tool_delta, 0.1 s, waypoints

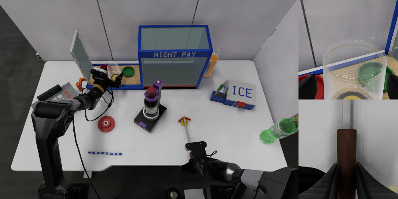R 183 839 131, -3 98 22, 99 0 12, 20. L -187 769 561, 38 25 89, 92 -1 -39, 82. Camera 855, -1 88 47, 100 1 0

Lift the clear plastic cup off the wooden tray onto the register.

R500500500500499500488 L499500500500501500493
